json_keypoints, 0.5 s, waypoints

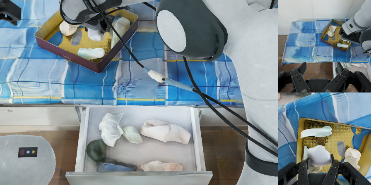R 586 159 87, 14 5 -99, 32 94 9, 57. L 347 338 344, 48 0 -88, 0 -100 0, 89. Camera -199 -3 851, 57 1 -82, 2 -100 0
{"right": {"points": [569.0, 153.2, 205.2, 573.8, 123.0, 83.0, 598.6, 195.3, 90.2]}, "left": {"points": [288.9, 338.1, 448.8, 346.8, 283.5, 343.8, 347.0, 392.3, 343.7]}}

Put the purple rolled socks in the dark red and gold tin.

{"right": {"points": [576.0, 156.0, 148.8, 588.2, 146.8, 28.3, 599.7, 182.1, 32.5]}}
